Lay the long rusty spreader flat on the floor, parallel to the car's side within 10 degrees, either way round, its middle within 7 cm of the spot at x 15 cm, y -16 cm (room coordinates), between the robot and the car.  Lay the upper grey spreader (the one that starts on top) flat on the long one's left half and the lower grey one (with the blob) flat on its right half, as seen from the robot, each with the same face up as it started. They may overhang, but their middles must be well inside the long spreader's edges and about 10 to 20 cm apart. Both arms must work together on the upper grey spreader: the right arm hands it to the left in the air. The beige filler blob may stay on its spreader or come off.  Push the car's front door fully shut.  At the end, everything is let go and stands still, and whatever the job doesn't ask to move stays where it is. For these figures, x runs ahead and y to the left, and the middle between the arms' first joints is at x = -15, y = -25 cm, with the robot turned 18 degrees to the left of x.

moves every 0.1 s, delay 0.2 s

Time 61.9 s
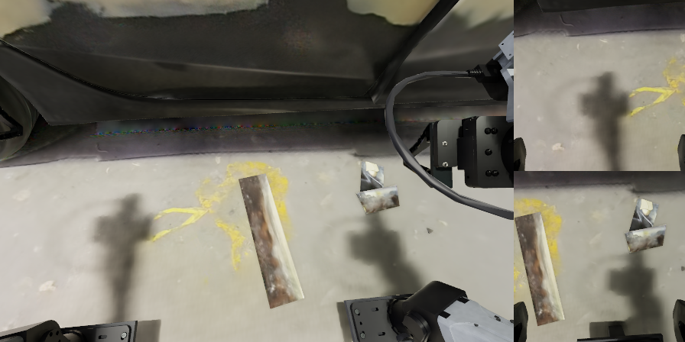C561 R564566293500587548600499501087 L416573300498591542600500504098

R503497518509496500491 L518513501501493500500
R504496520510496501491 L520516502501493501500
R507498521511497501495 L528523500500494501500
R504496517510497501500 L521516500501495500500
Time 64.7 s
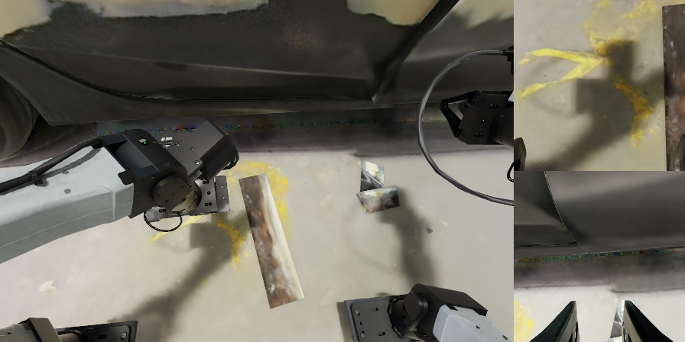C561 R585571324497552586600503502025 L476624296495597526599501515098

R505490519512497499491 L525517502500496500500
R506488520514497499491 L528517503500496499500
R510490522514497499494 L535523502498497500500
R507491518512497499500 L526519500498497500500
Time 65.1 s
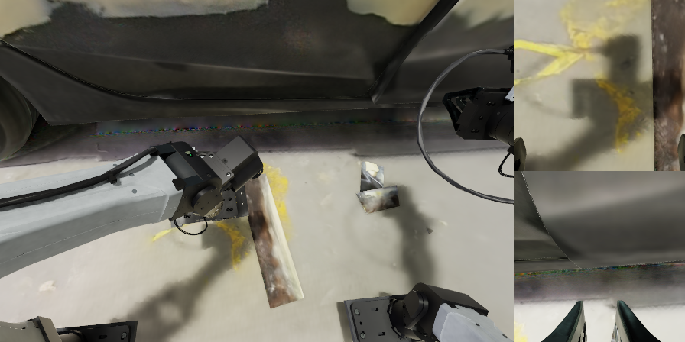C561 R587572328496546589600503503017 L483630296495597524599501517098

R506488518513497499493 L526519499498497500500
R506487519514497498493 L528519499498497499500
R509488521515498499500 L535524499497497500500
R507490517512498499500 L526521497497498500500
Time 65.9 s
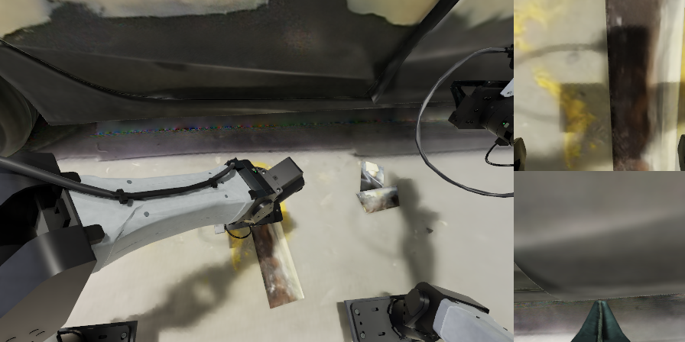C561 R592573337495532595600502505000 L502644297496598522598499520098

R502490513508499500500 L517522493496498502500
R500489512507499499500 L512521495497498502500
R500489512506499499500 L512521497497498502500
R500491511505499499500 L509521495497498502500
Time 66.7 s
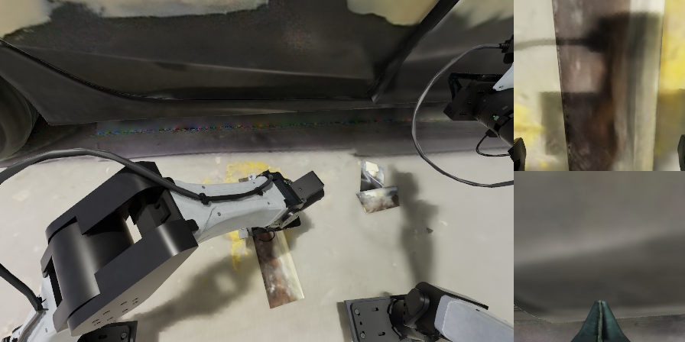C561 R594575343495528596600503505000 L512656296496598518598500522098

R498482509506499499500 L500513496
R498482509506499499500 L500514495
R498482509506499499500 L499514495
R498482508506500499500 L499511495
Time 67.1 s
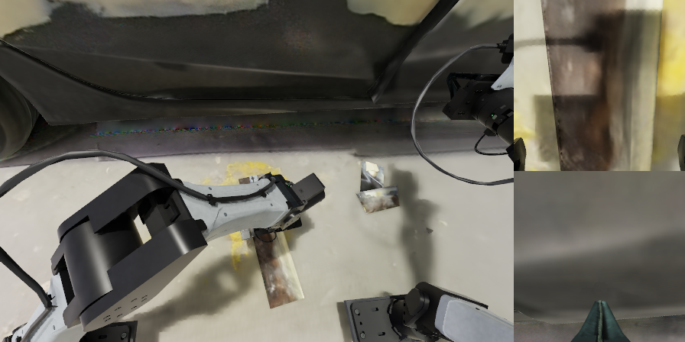C561 R594575344495529596600503505000 L513659296496598518597499522098

R498482507506500499500 L498509495498500502500
R498482506506500499500 L497507494498500502500
R499483506506500498500 L497507494498500503500
R500483506505500498500 L496507493497500503500
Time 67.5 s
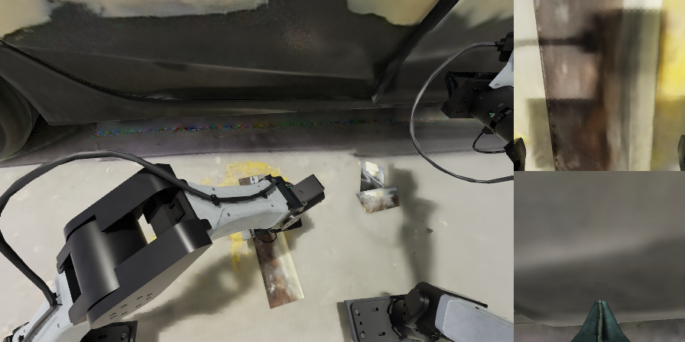C561 R594575344494528596600503505000 L514660297498598519597498522098

R500485505505500499500 L495507493497500503500
R501490503503500499500 L495506493497500503500
R500497501 L496504495498500503500
L497502497
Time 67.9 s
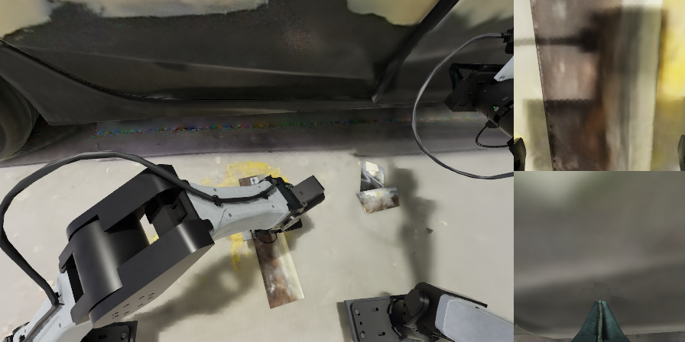C561 R594570346494523597600502506000 L513661296496598517597500522098

hold
hold
L502498502
L502498502
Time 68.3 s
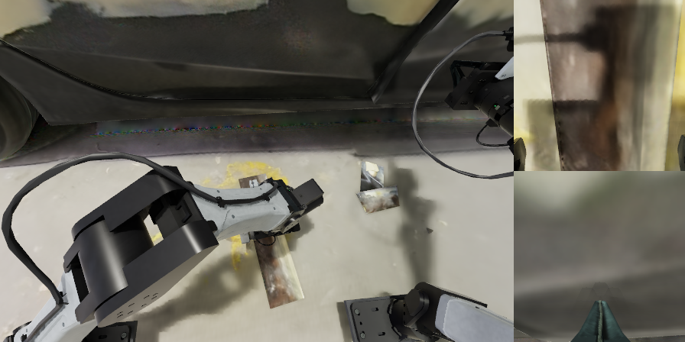C561 R594570346494523597600502506000 L513662295494599516597502522098

hold
hold
hold
hold
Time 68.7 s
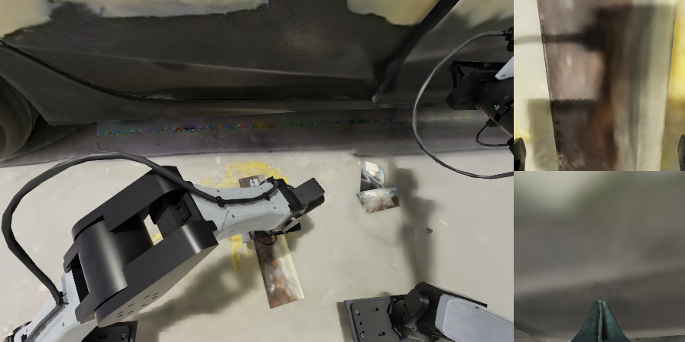C561 R594570346494524597600502506000 L513662295495598516597502522098

R500501505 L502508501
R499501511 L505517502500499500500
R499500517 L505520502
R499499520 L504518501
R500497514 L503510501
R500496513 L505503502
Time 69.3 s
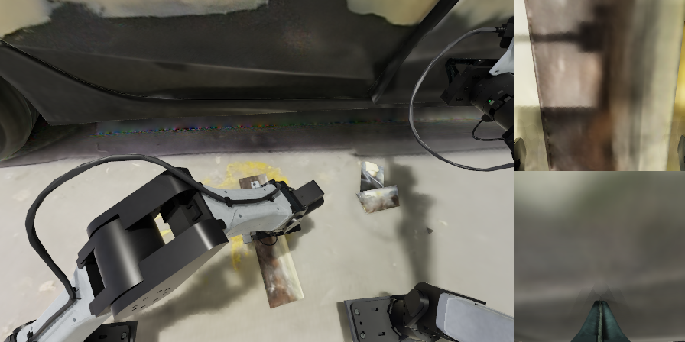C561 R593572351493526596600502506000 L513667295493599515597504523098

R500496514 L505501502
R501496513 L504501501
R501496512 L503501501
R501496511 L503501501
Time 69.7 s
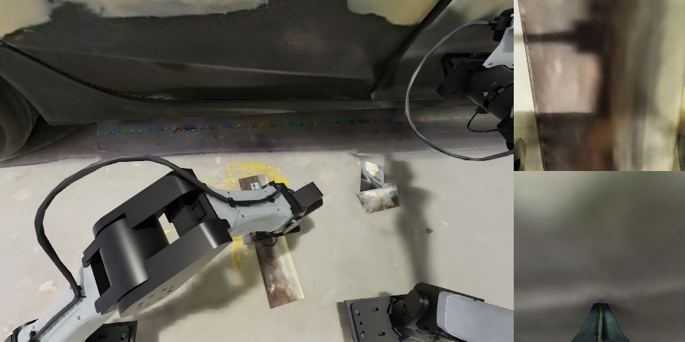C561 R593572354493526596600502507000 L514667295493599516597503523098

R500496510 L502501501
R500496511
R500496512
R501496510
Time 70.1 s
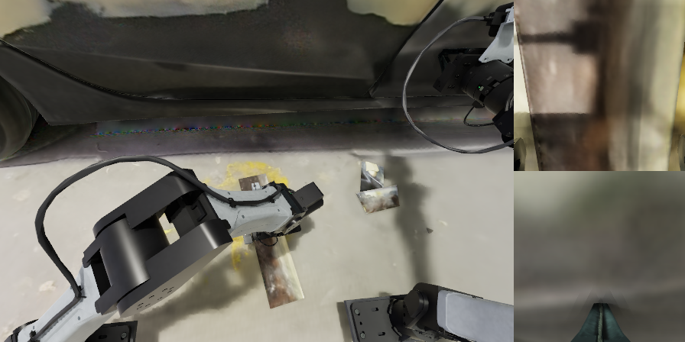C561 R593572356493526596600502506000 L514668296495598516597502523098

R501496509
R501496509
R501496509503501500500
R501496509503501500500
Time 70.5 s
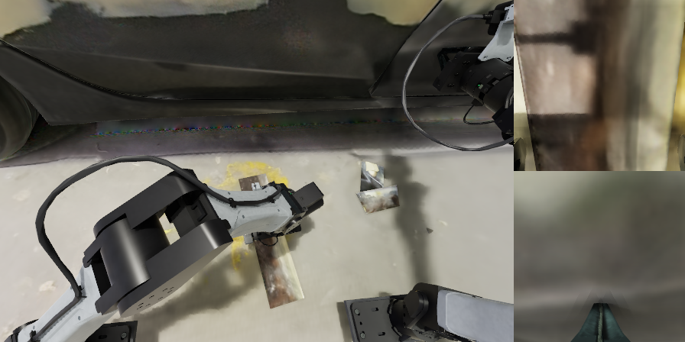C561 R593572356493527596600502506000 L514668296495598516597501523098

R501496509503501500500
R501496509503501500500
R501496509503501500500
R501496509503501500500
R501496509503501500500
R501496509503501500500
R501496509503501500500
R501496509503501499500
R501496509503501499500
R501497501503501499500 L500504499
R502499493503501499500 L500508500
R502501481503501499500 L500509499
R503503470503501499500 L501508500
R503503462 L501508500
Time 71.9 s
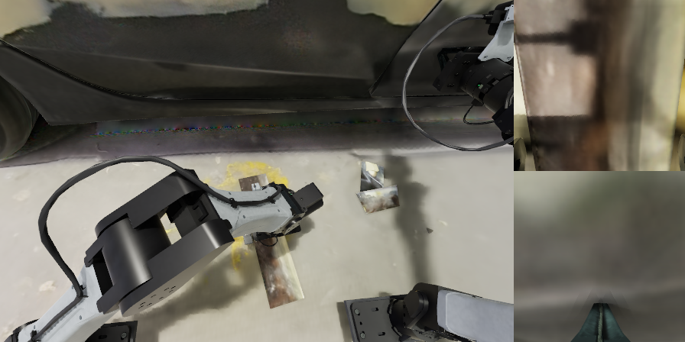C561 R592573354494526596600502506000 L514668295494599516597502523098

R504502461 L501509500
R502505464 L500509500500500500493
R500510468 L500509500500500500493
R498512478498497501500 L500509500500500500489
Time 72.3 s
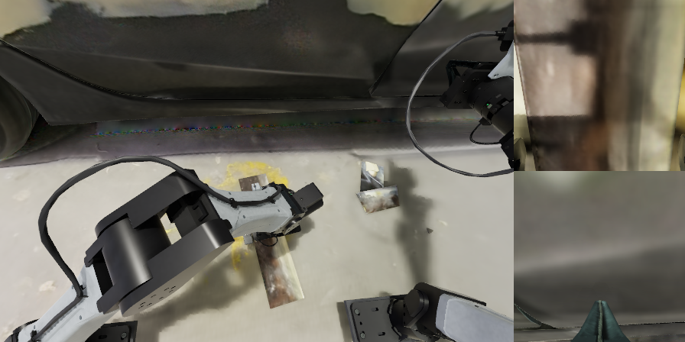C561 R594571344496522598600501504000 L515668296495598517597501523094

R498513487497497501500 L498508499500500501492
R498513493497498501500 L498508499500500501495
R498514494497498501500 L497508499
R498514494497498501500 L497508498
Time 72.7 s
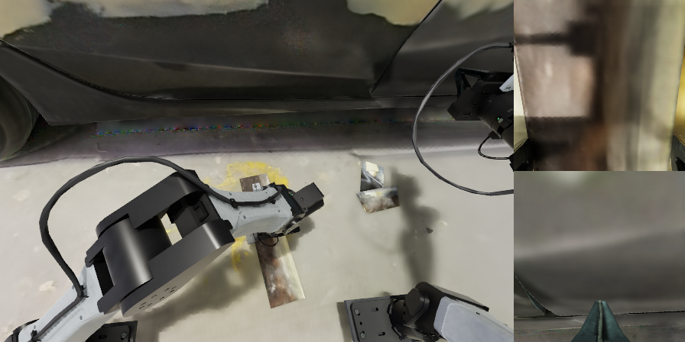C561 R594571341495521598600501505000 L515668296495598517597501523088

R499513494497499501500 L497508498
R499508495 L496501498499500501506
R499503497 L496495498
L497495498
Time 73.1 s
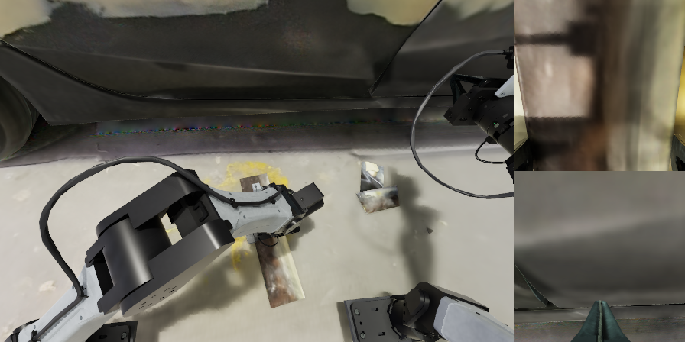C561 R593574339494523597600502505000 L515668296495598517597501523088

L498490499
L498486499
L497483499
L497480499
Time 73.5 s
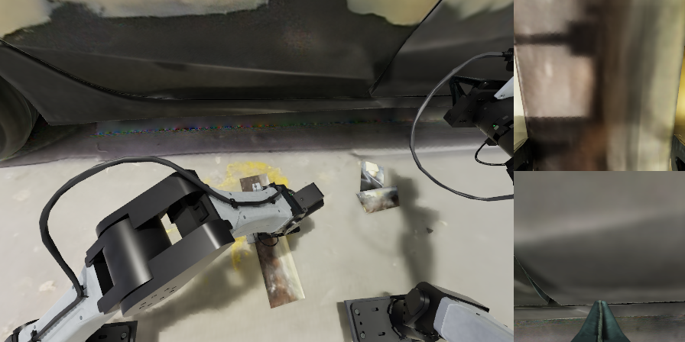C561 R593574339494523597600502506000 L515668296495598517597501523088

L497477499
L498475499
L498472499
L498471499
L499472500
L501472501
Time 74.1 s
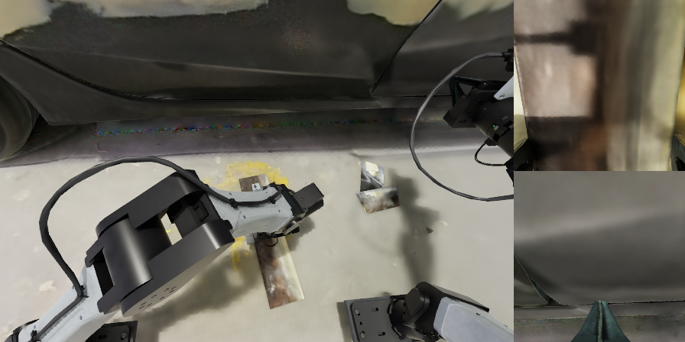C561 R593574339494523597600502506000 L514668295494599516597502523088

L502472502
L503472502
L503472502
L505474504502500497500
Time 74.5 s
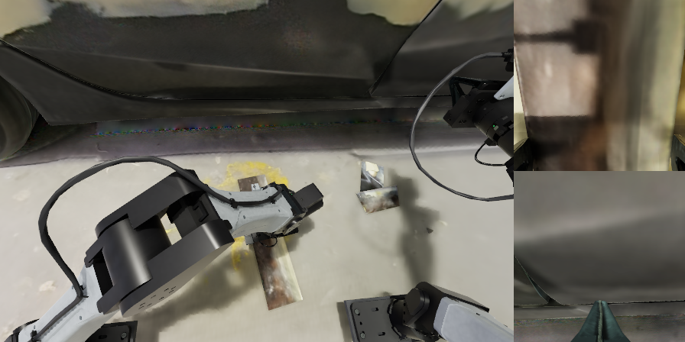C561 R593574339494523597600502506000 L513667294491599514597505523088

L508478505503500496500
L508486505502500496500
L505495503
L503501502
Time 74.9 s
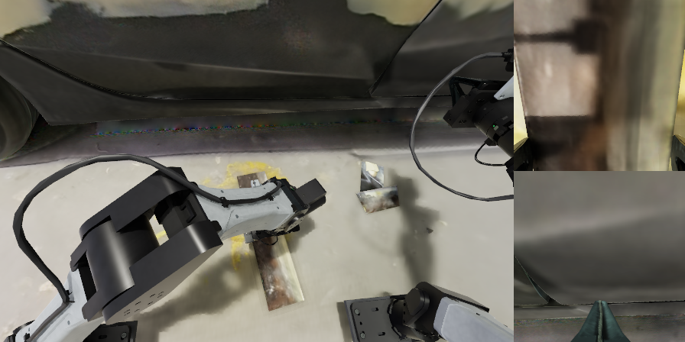C561 R593574339494523597600502506000 L514661295494599516597502523088

L502502501
L502502501
L502502501
L502502501
L501503501
L500503500
L499504499
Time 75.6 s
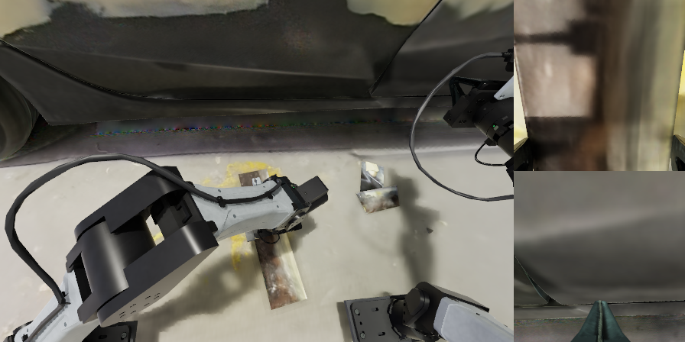C561 R593574339494523597600502506000 L515660295495599516597501523088

L499503499
L499503499
L498503499
R501505499498502501514 L497503500500503501500
R502510498495504503507 L496502502500507501500
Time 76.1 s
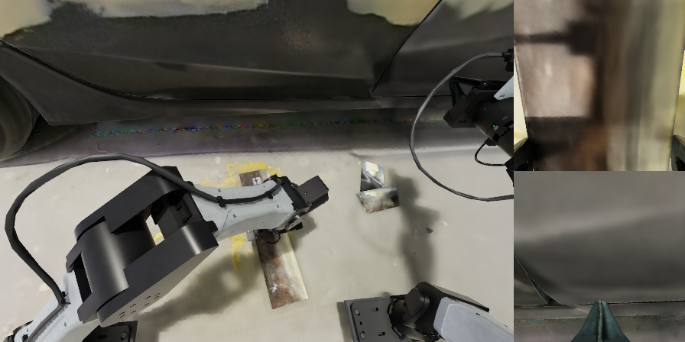C561 R593574339494524597600502506002 L515660296496598517597500523088

R504521496491508507508 L493500504500515501500
R507530494487513510500 L489498505500521502500
R508537492484516513511 L486495507500526502500
R508540491482517514508 L488488511500528500500
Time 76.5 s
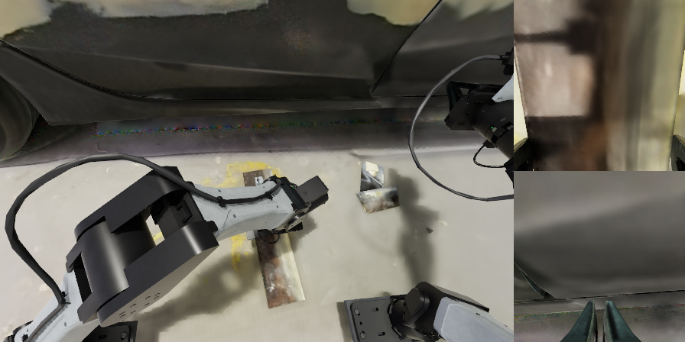C561 R595580338500532595600508497013 L513662295496599516599503510088

R509541491482519515512 L493483514501529498500
R509544491481519515508 L495482515502530497500
R509546491481520515512 L495485513502531497500
R510545490481520515508 L493488511501532498500
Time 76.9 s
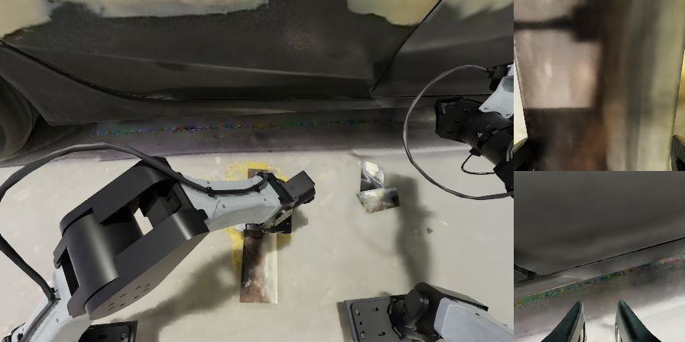C561 R596589336509546589597517481026 L510661299499599516599503488088

R510542490481520515512 L493489510501532498500
R509539491482520515508 L494489511501532498500
R508536492483519514512 L495488511501531497500
R508532494484519513508 L495488512502531497500
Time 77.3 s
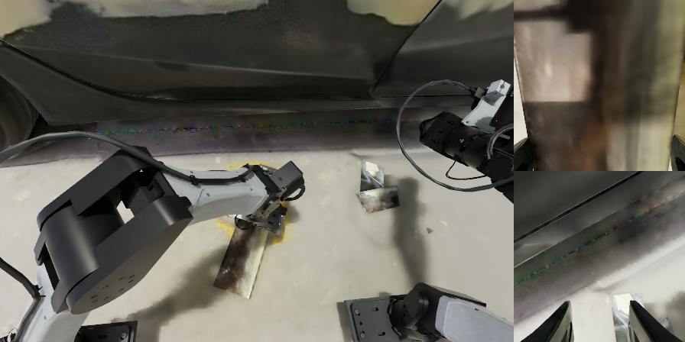C561 R599604332516565574588524459041 L506661301503599513592503460088

R508531494484519513512 L494489511502532497500
R508531494484519513508 L494490510502532497500
R508532493484520513512 L495491510501532497500
R508533492483520513508 L495491510501532497500
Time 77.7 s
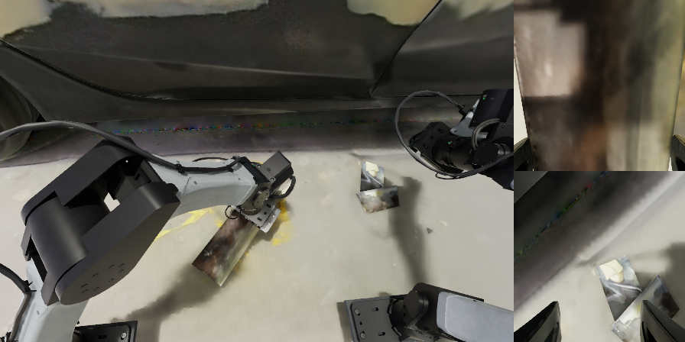C561 R601616329518579558576526440056 L503660304507599511577502437088

R508534492483520513512 L495491510501532497500
R508534491483520513508 L495492510501532497500
R509534490483520513512 L495493510501532497500
R509534489482520513508 L495494510501532497500
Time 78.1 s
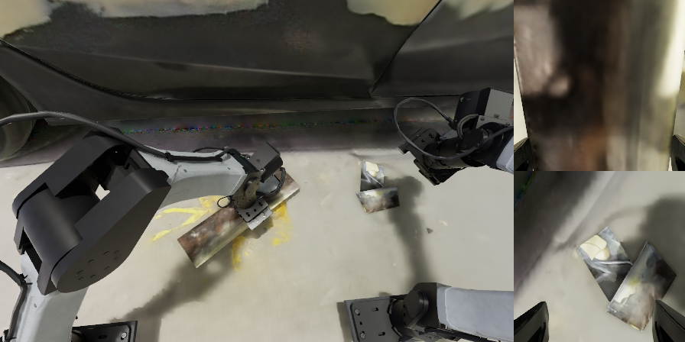C561 R602627327515590540561523424071 L500660307510599508556501417088

R507534490482519513512 L495495510501532497500
R505535489482519514508 L496497510500532497500
R503536488482519515512 L497503509500530497500
R502535487481519515508 L497510507499528497500
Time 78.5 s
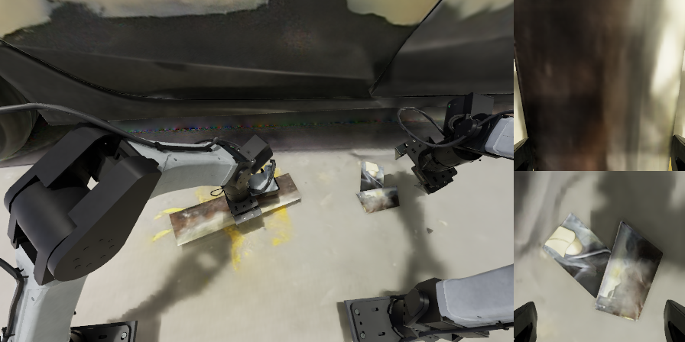C561 R606638325510597521542515411086 L497660311513599505531501405088

R500524490486514511505 L498513501498520498500
R498521491489510509505 L499516498497513499500
R497519491491507507505 L501513497498508498500
R498521493492507507500 L503512498498506498500
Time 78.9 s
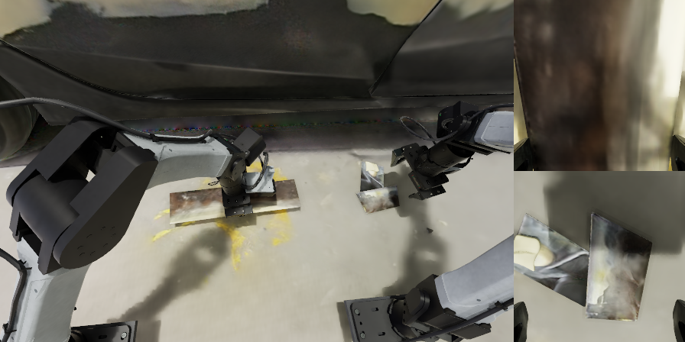C561 R608647323501600507527507404097 L495662313514599502510501401088

R498521493492506506500 L503511499499504498500
R498516494493505505500 L503511499498503498500
R498512497495503504500 L502509499498502498500
R498511497496502503500 L503507499498501498500
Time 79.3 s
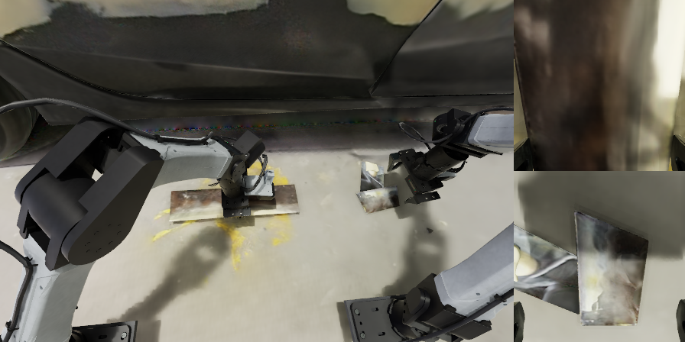C561 R608653322497600502522503402098 L496664313514599502507501400088

R498512497497502502500 L503505500499501497500
R498513497497502502500 L503505500499501497500
R498514496497501502500 L503505500499501497500
R497513495496501502500 L501505498
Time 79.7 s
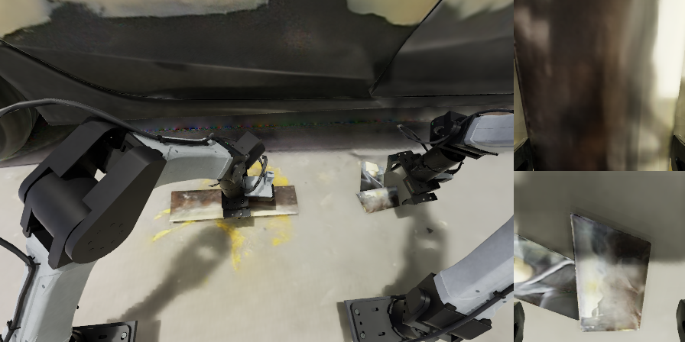C561 R608655323497600502521503402098 L496664313515599502507501400088

R497511493496501502500 L500504498
R497508493496501502500 L499502498
R496507493496501502500 L499501498
R496507492496501503500 L498502498
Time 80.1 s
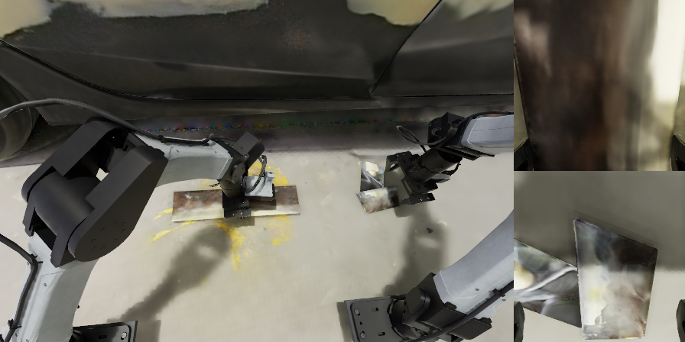C561 R608656323497600503521503402098 L497665313517599501506500400088

R496507491495501503500 L498502498
R496506492496501502500 L498501498
R497503493496501502500 L498501498
R498500496 L498501498
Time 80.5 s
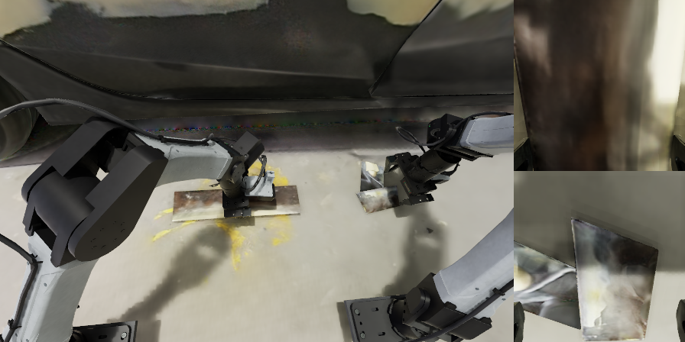C561 R608658322496600501520502402098 L497665313517598501506500400088

R499500498
hold
R501499502
R502499503
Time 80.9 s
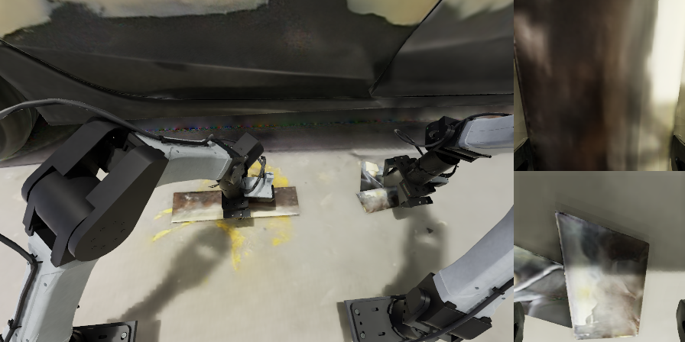C561 R607658320495600498520499402098 L496665312517599500506499400088

R502498503
R501499502
hold
hold
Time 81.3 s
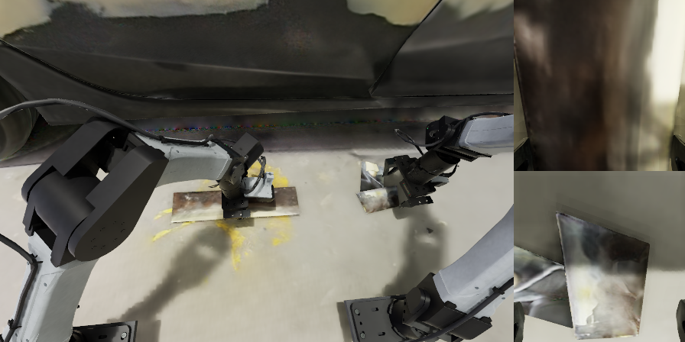C561 R607658321495600498519499402098 L496665312517599500506499400088

R503509499 L500501501
R505516498 L500503501
R506520497501499499500 L501504501
R505520497 L500505501
R504515498501497499500 L500506501
R502514498 L500506501
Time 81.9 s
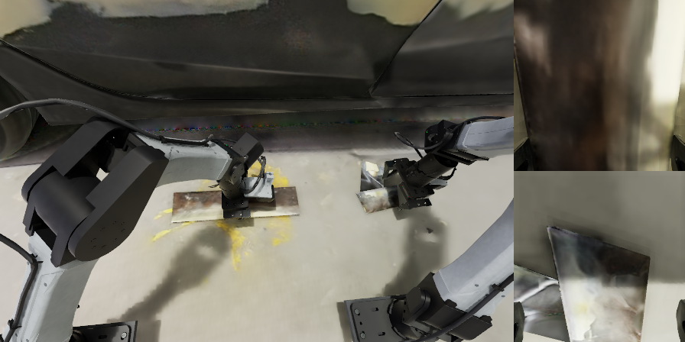C561 R609663320495600498518499402098 L496666312517599500506499400088

R501513498 L500507501
R500512498 L500507501
R500510498 L500506501
R500510497 L500505501
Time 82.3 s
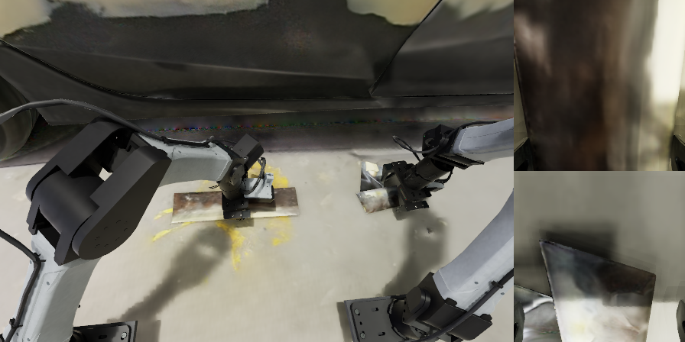C561 R609666321495600499519500402098 L496667312517599500506499400088

R499511496 L500504501
R499509496 L500504500
R499507495 L500503500
R499505495 L500503500
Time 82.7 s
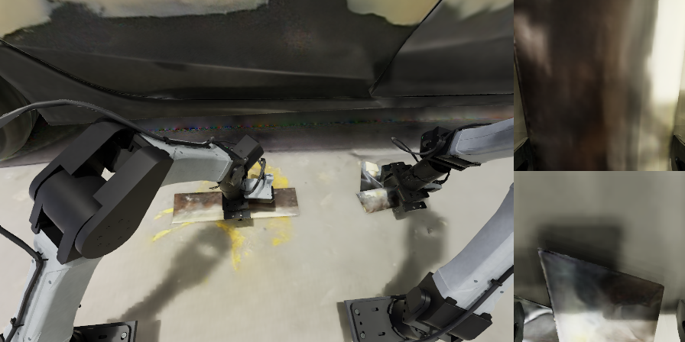C561 R609668321495600499519500402098 L496667312517599500506499400088

R499505495 L499503500
R499505495 L499502500
R499505495
R499505495
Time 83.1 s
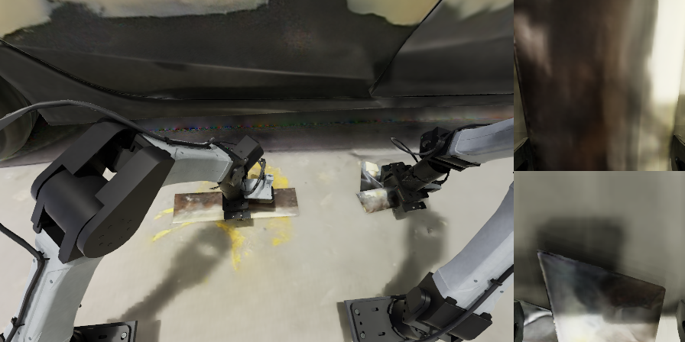C561 R609668321495600499520501402098 L496668312517599500506499400088

R499504495
R498504494
R498504494
R498504494
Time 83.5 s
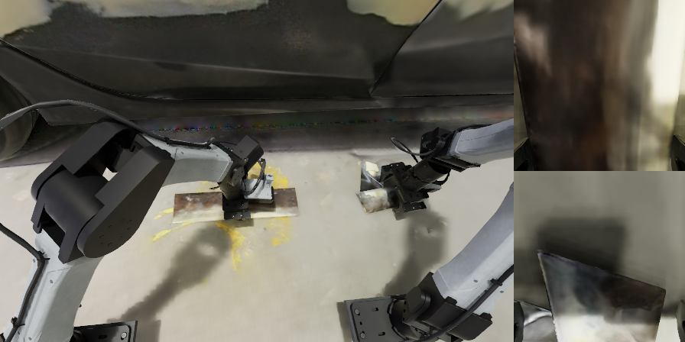C561 R610668321495600500520501402098 L496668312517599500506499400088

R498504494
R498504494
R498503494499500500487 L500500500500500501514
R498502494499500500487 L500500500500500501511
R498503494498500500483 L500499500500500501508
R498503495498500500490
R498503495498500500488 L500491500
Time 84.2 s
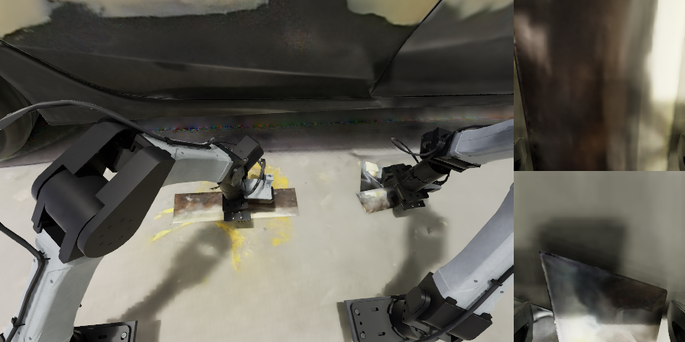C561 R610668321495600501520502402081 L496668312517599500506499400098

R498503495498500500493 L500483501
R499503494498500500489 L501469502
R499503494498500500492 L502458502
R499503494498500500494 L503457504
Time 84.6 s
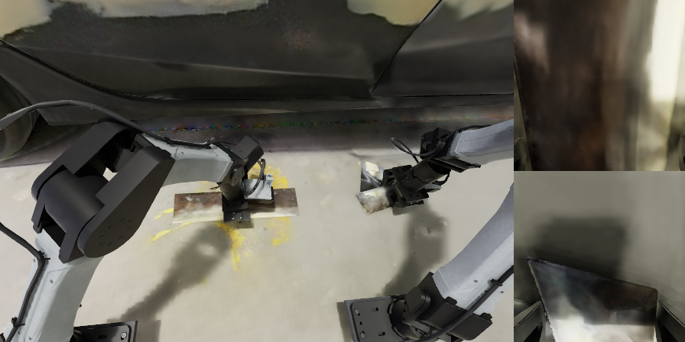C561 R610668321495600501520502402069 L495667311515599498506497400098

R498497495498500500495 L505462507503500498500
R498490495498500500495 L506471507503500497500
R498485495498500500505 L504479505503500498500
R499480494 L504481505502500498500
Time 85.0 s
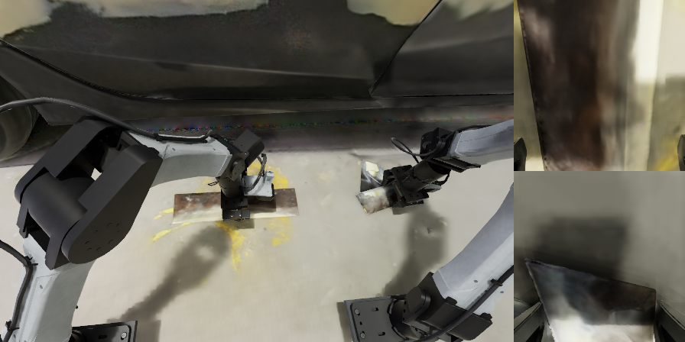C561 R610668321495600501520502402068 L496662312515599498506497400098

R499477495 L504481506503500498500
R500475499 L505481506503500498500
R502474504 L505482506503500497500
R503474505 L505486506503500498500
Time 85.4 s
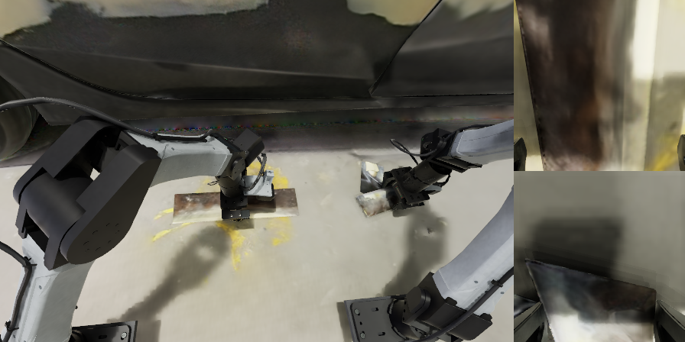C561 R608666318493600497520498402068 L495660312515599498506497400098

R504475506502500498500 L503493504
R504474506503500498500
R504477508503500498500 L499503499
R505479509504500498500 L499503498
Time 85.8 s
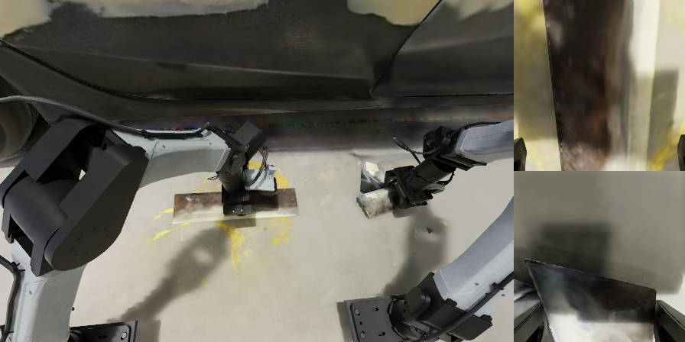C561 R608663318493600496520497402068 L497656313517599501506500400098

R504482509503500498500 L499503499
R505482509503500498500 L499503499
R505483510504500498500 L499503499
R505483511504500498500 L499503499
